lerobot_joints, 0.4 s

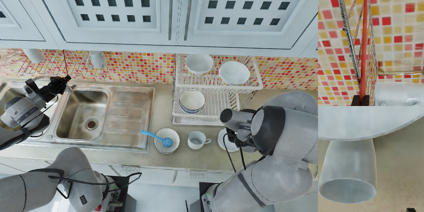R joints 41 -1 -58 -160 -91 139 -28, 334 -523 107, 7 -70 -72, 100 7 3, 88. L joints -52 -41 96 -137 -71 135 53, 520 545 316, 87 -48 -9, 5 -10 99, 5. Camera -114 -17 1105, 52 5 -85, 7 -100 -2
{"right_j1.pos": 40.9, "right_j2.pos": -1.1, "right_j3.pos": -58.1, "right_j4.pos": -160.2, "right_j5.pos": -90.8, "right_j6.pos": 138.9, "right_j7.pos": -28.4, "right_grip.pos": 100, "left_j1.pos": -52.1, "left_j2.pos": -41.2, "left_j3.pos": 96.5, "left_j4.pos": -137.3, "left_j5.pos": -70.9, "left_j6.pos": 135.0, "left_j7.pos": 52.7, "left_grip.pos": 5}

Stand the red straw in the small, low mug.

{"right_j1.pos": 40.6, "right_j2.pos": -8.0, "right_j3.pos": -57.8, "right_j4.pos": -162.7, "right_j5.pos": -88.6, "right_j6.pos": 134.5, "right_j7.pos": -32.7, "right_grip.pos": 100, "left_j1.pos": -48.4, "left_j2.pos": -39.6, "left_j3.pos": 93.1, "left_j4.pos": -138.8, "left_j5.pos": -70.6, "left_j6.pos": 134.2, "left_j7.pos": 51.0, "left_grip.pos": 0}
